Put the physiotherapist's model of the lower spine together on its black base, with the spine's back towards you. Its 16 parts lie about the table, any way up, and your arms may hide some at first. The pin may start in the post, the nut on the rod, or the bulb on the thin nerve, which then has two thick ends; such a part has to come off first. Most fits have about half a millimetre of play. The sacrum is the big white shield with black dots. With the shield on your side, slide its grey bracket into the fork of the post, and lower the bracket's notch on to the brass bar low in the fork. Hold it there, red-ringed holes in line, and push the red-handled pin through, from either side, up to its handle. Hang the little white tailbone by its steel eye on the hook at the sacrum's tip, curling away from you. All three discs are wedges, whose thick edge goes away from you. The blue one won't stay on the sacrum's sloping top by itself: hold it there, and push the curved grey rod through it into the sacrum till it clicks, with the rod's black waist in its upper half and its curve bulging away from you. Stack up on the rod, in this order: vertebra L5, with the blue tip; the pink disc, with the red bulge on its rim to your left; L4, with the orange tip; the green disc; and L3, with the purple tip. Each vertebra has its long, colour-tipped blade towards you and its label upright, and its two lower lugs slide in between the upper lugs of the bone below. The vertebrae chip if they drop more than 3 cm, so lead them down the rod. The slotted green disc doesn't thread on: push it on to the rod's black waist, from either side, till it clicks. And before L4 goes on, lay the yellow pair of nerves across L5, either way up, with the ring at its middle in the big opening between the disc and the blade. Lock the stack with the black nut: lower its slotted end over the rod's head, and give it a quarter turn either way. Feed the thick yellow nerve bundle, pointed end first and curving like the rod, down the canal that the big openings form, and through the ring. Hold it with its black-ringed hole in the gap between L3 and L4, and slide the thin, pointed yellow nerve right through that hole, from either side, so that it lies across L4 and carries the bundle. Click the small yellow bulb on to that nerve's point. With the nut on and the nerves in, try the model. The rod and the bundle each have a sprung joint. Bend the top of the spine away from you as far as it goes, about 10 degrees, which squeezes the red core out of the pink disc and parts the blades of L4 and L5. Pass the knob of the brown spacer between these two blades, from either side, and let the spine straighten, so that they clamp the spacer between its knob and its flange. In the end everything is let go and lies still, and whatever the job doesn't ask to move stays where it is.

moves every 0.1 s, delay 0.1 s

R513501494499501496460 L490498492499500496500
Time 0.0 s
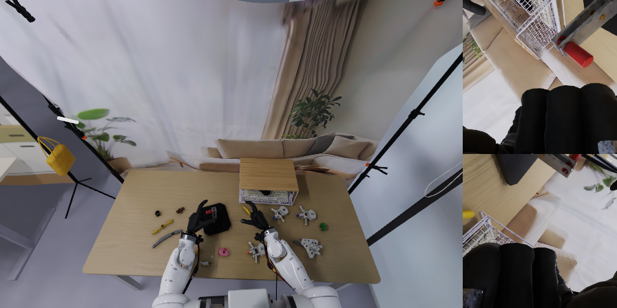C548 R524778383403499523477487403098e599758266 L476771381592501539461497592092e433757251

R527502489497502491460 L481497484498501492500
R535503486496502489461 L475498480498501491500
R534501485497502490477 L474498480498501491500
R534502485497502490493 L474498479497501491500
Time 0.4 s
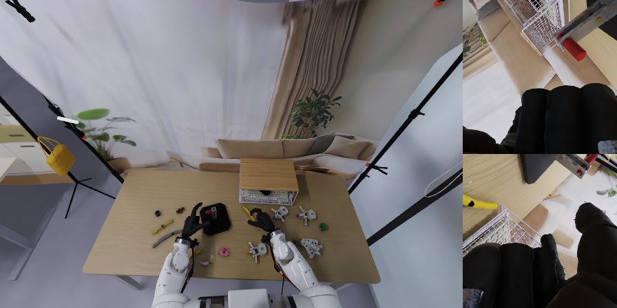C548 R537779378404513526473486405031e606755262 L467769374592489538462504593092e431755246

R520501491498501494500 L485499487498500496500
R520501491498501493500 L486499487498501496500
R527502487497502491500 L481496484498501492500
R535502486497502489500 L475498481498501492500
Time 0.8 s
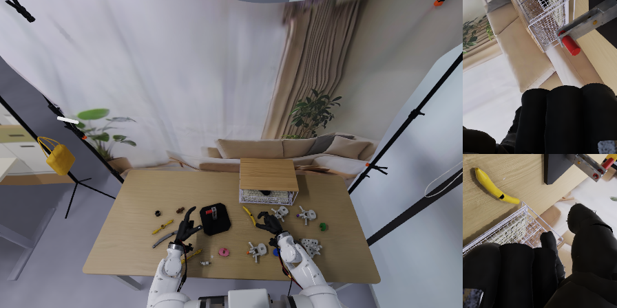C548 R547780374407525527469486406031e613750257 L460767368591480537464510593092e428753240

R521501491498501494500 L486500487499501495500
R521501491498501494500 L490501491499500497500
R527502487497502491500 L489499491498500496500
R534502486496502489500 L486499489498501496500
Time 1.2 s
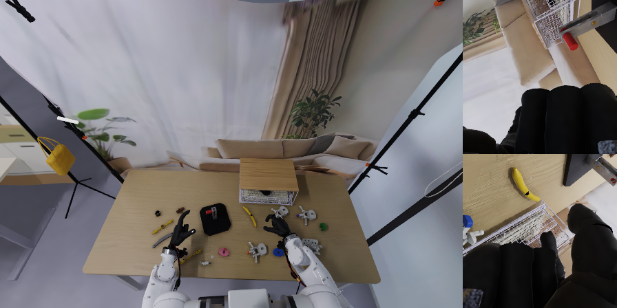C548 R558781370411537529465487407031e620743253 L455767363589474537465514593092e425750237

R520501491498501493500 L492499493
R521501491498501493500 L498501497
R527502487497502491500
R534502486496502489500
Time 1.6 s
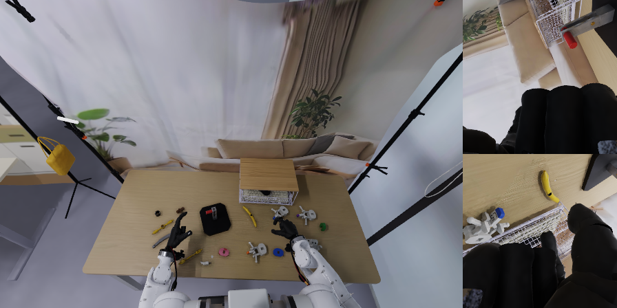C548 R569782366417548529461488409031e625736250 L453766362589472537467515593092e424749235

R520502490498501494500
R521502491498501494500
R527502487497502491500
R534502486496502489500
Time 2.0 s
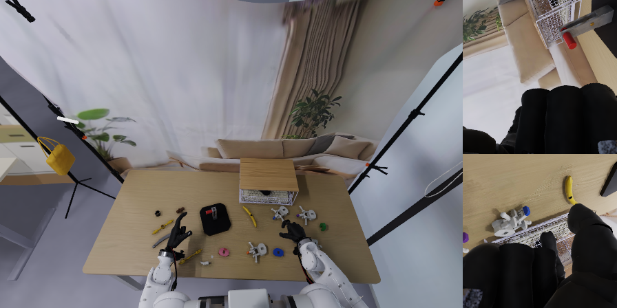C548 R579783362424558529457490410031e630729246 L453767361589472537467515593092e424749235

R519502490498501494500
R521502491498501493500
R527502488497502491500
R534502486496502489500
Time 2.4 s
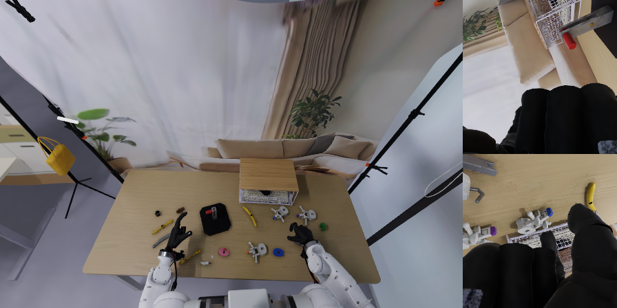C548 R590784358432568529454492411031e632723243 L453767361589473536467515593092e424749235

R520502491497501494500
R521501491498501493500
R528502488497502491500
R533503485496503490500
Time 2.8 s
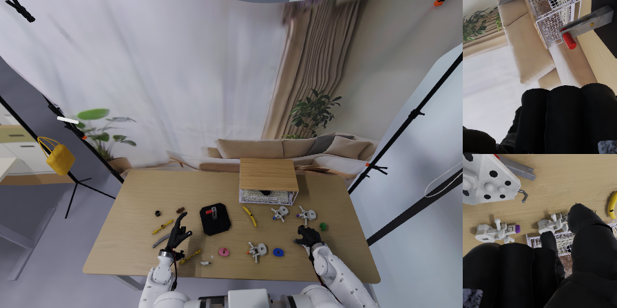C548 R600785354442576527452494413031e633718240 L453767361589473536467515593092e424749235

R520502491498501494500
R519502491498501494500
R524502490497502492500
R525502489497502493500
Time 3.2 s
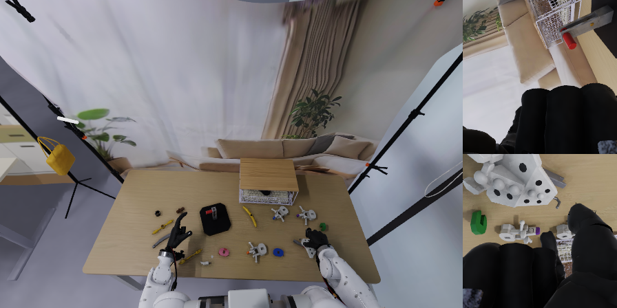C548 R610786351451583526450497414031e633714237 L453767361589473536467515593092e424749235

R520502491498502494500
R515502494499502496500
R511502495499501497500
R511501495499501497500
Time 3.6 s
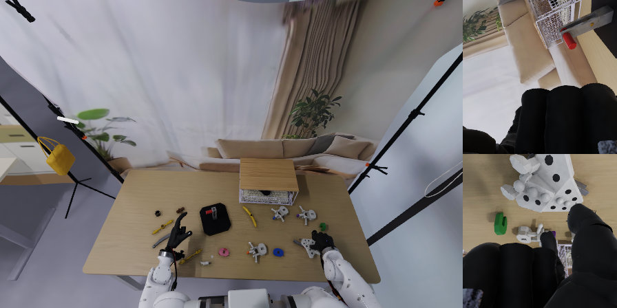C548 R616786348457587525448499415031e633713235 L453767361589473536467515593092e424749235

R510501496499501497500
R508501496
R508501496499501498500
R508501496498501498500
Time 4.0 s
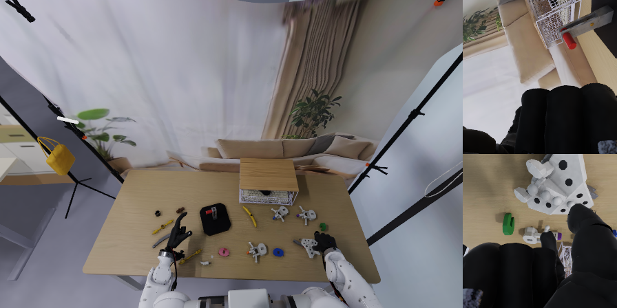C548 R619787347460588525447500415031e633712234 L453767361589473536467515593092e424749235

R508501497499501498500
R506500498
R504500499
hold
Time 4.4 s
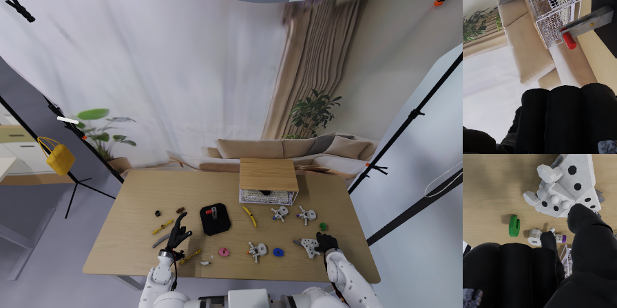C548 R621787346462589524447500415031e633711233 L453767361589473536467515593092e424749235

hold
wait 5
R500511500
R501522501499499500500
R500527500
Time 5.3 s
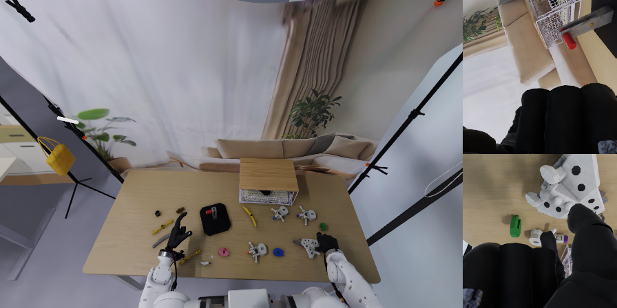C548 R622791346462589524447500415031e633712235 L453767361589473536467515593092e424749235

R500525501
R499523500
R499520500
R498510501500500500491
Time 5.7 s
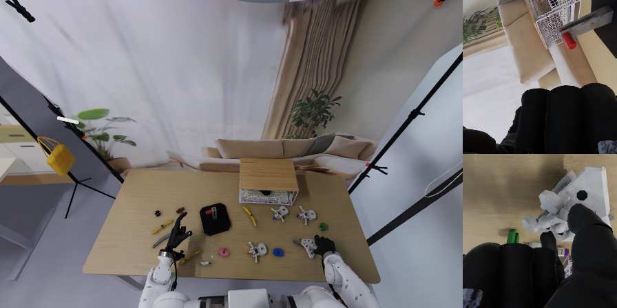C548 R622800346462589523447500415031e634715238 L453767361589473536467515593092e424749235

R497503503500500500491
R495500504500500500488
R495500504500500500492
R496500502500499500491
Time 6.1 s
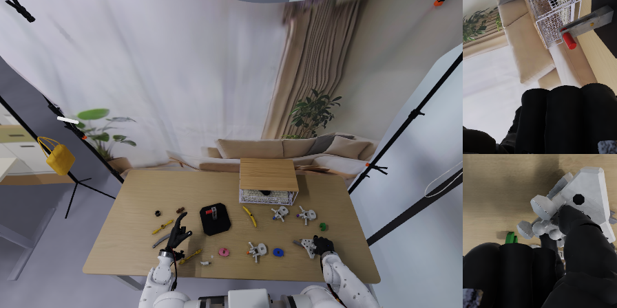C548 R621801348462589524447500415017e634716240 L453767361589473536467515593092e424749235

R497500501500499500493
R497500500499499500493
R498500500499500500493
hold
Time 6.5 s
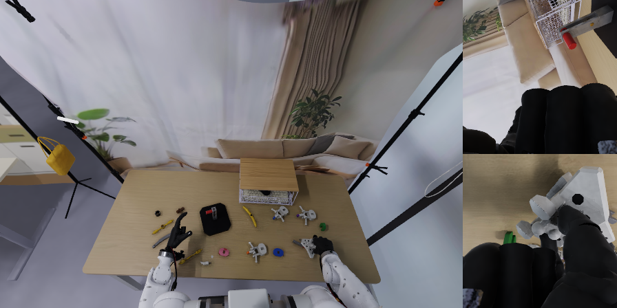C548 R621801348462589523447500415016e634716240 L453767361589473536467515593092e424749235

hold
hold
R498489500
R498477500
R500470502
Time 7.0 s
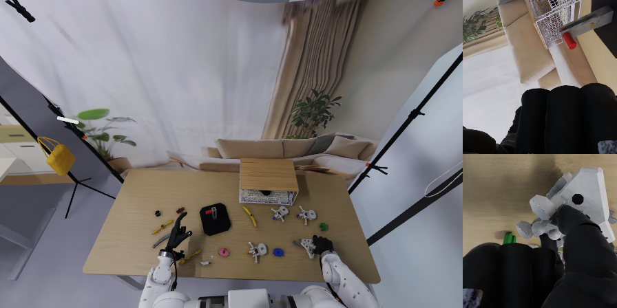C548 R620797347462590522447499415016e634715239 L453767361589473536467515593092e424749235

R501471501
R500483501
R500493501
hold
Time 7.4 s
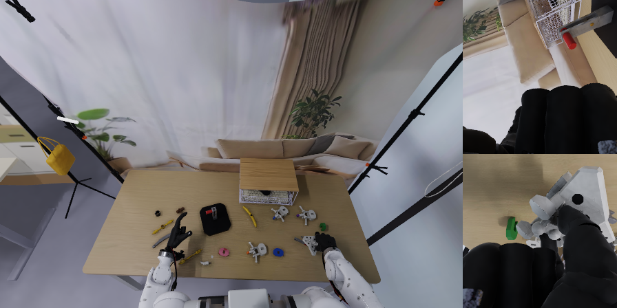C548 R620790348462590523447499415016e634712236 L453767361589473536467515593092e424749235

hold
hold
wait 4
L502509511501500503460
L505517522501501507460
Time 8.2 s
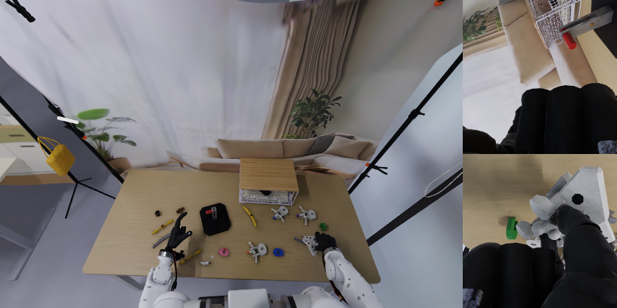C548 R620789348462590523447499415016e634712236 L453768362590475536467514593067e425750238

L505520530501501508467
L505520531502501508483
L506520530502501507495
L506519529501501507500
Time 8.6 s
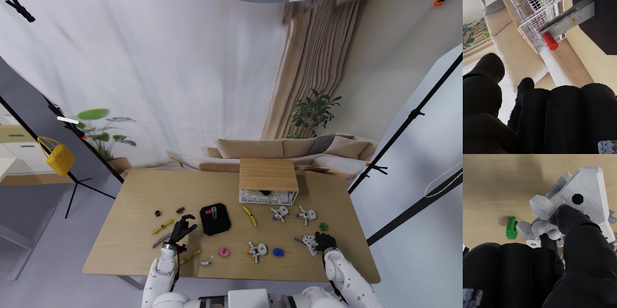C548 R620789348462590523447499415016e634712236 L455777374593486533468509594032e426753248

L505516526501501507500
L504512522501501505500
L503510518501501504500
L502508513
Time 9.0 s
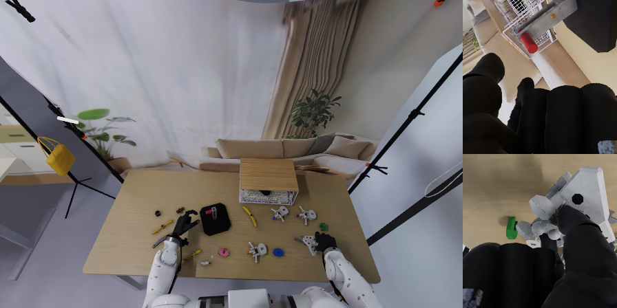C548 R620789348462590523447499415016e634712236 L457783382595494531469505595032e428755258

L502506510500500502500
L502506509500500502500
L502505508501500502500
L502505508
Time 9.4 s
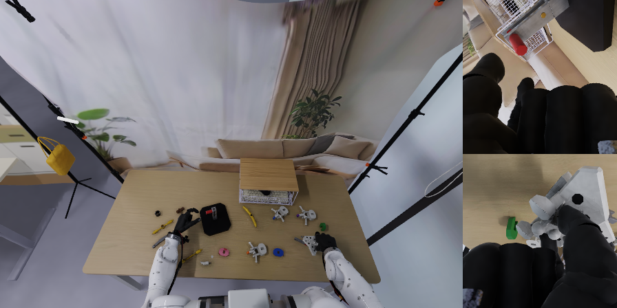C548 R620789348462590523447499415016e634712236 L457785385595497530470503595032e429756263

L502504507500500501500
L501504507
L501504507500500502500
L501503505
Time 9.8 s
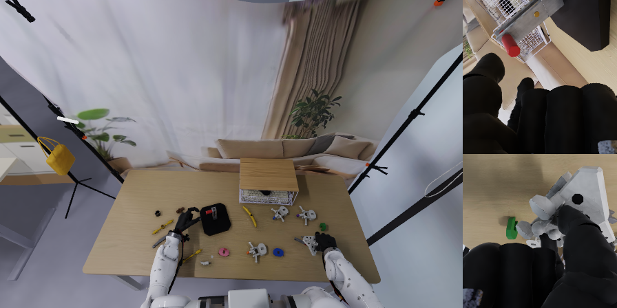C548 R620789348462590523447499415016e634712236 L458787388595499530470503595032e429756265

L501500503
hold
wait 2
L510505503
L520510506501499499500
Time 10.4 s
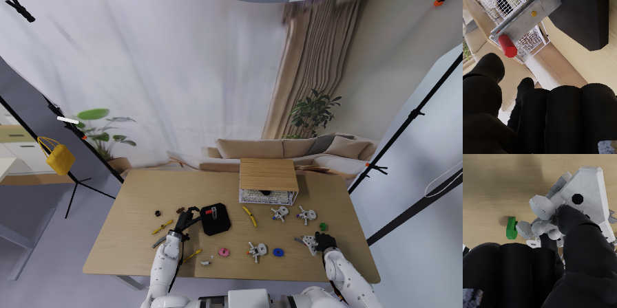C548 R620789348462590523447499415016e634712236 L459787389595500530470502595032e431756267

L525510507
L525507507
L521503506
L518501505
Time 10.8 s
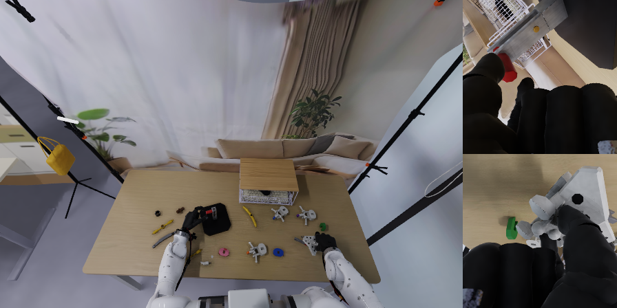C548 R620789348462590523447499415016e634712236 L469790392595499531469502595032e435758270

L510498504500500500490
L504495502500500500490
L502494501500500500488
L502494501500500500492
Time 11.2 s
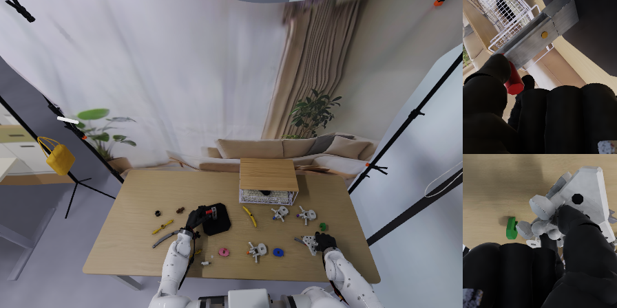C548 R620789348462589523447499415016e634712236 L472789393595499531469502595018e437758271

L500497500500500500491
L499498500500500500493
L499499500500500500495
L499499500501500500495
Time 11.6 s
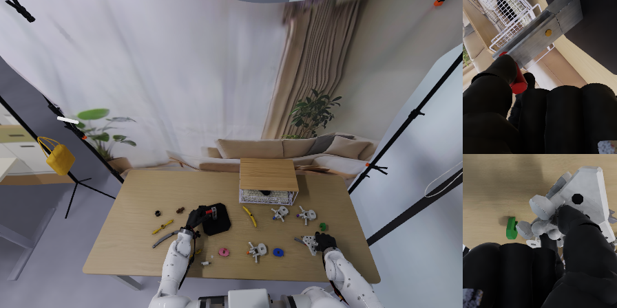C548 R620789348462590523447499415016e634712236 L472789393595499531469502595015e437758271

L499499500501500500495
hold
hold
L493499498
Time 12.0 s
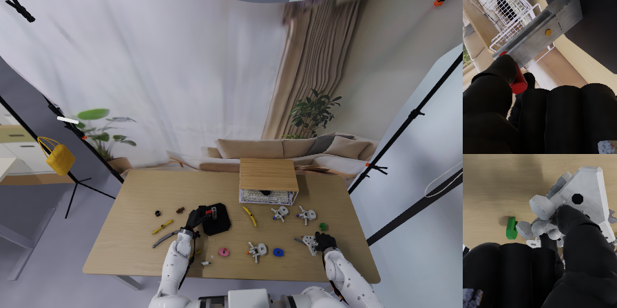C548 R620789348462589523447499415016e634712236 L472789393595499531469501595015e436758270

L486499496
L483500495
L486500496
L489501497
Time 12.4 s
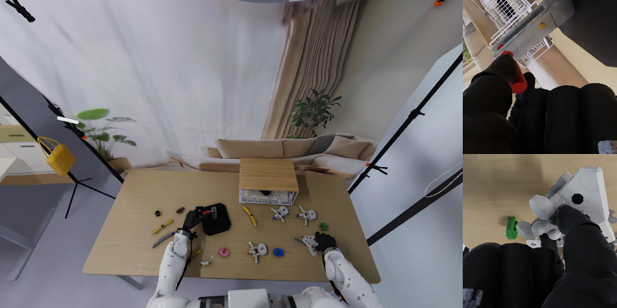C548 R620789348462589523447499415016e634712236 L467788391595499531469501595015e435758270

L493501498
L494501498
L493502497
L492502497
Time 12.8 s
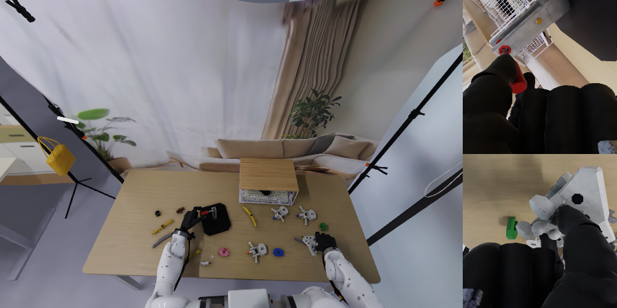C548 R620789348462589523447499415016e634712236 L464788391595499531469501595015e433757269

L492502497
L493502497
L495503498
L498502499
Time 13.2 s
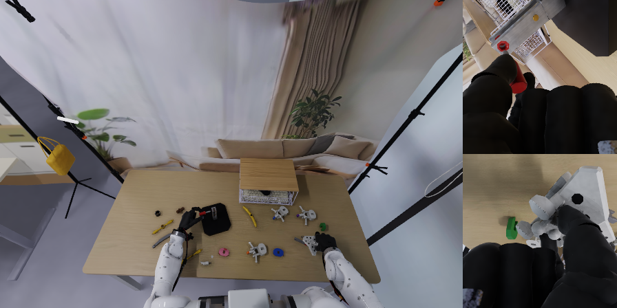C548 R620789348462589523447499415016e634712236 L462788390595499531469501595015e432757268

L499502499
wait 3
R490497503503496497490
R481494506505492494490
R470493507506489492490
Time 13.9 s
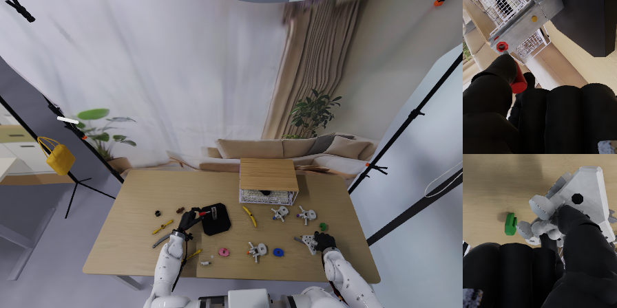C548 R617788349465590525452505413016e634712237 L462788390595499531469501595015e432757268

R466492508507488490490
R475496505504492494490
R475496505505491495490
R471492508507488491490
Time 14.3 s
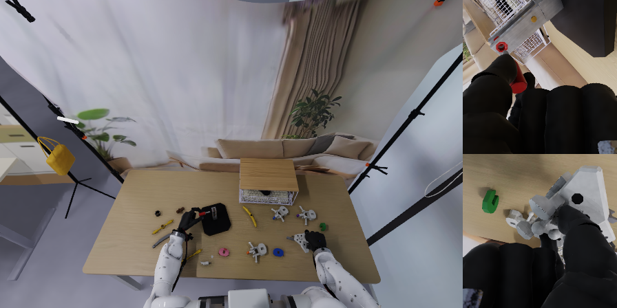C548 R607785351471591529465518408016e636711241 L462789390595499531469501595015e432757268

R476495505504491494490
R476494506505492494490
R471492509507489491490
R475494506505491494490
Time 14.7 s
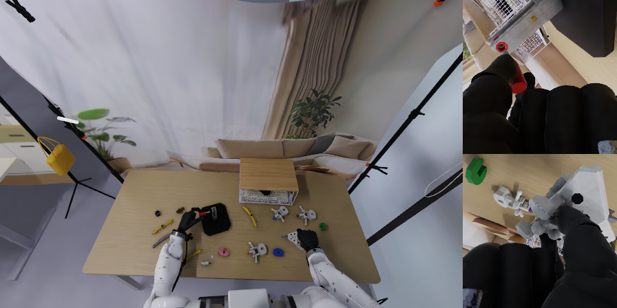C548 R596782354478591534481530406016e638710247 L462789390595499531469501595015e432757268

R476495506505491494490
R471492508507489491490
R477494506505491494490
R476494506504491494490
